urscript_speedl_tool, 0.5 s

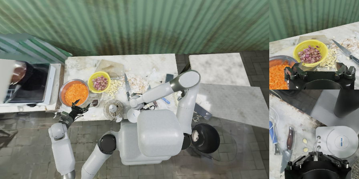R 53 1142 219, 18 98 11, -81 20 -55, 8. L -404 1034 241, 28 57 77, 94 1 -35, 88. Camera 1308, -1 95 31, 100 1 0

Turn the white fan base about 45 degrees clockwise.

speedl(in_tool([0.041, -0.009, 0.003, 0.00, 0.14, 0.68]), a=5) # right
rq_move(255) # right
speedl(in_tool([0.000, 0.000, 0.000, 0.00, 0.00, 0.00]), a=5) # left
rq_move(0) # left
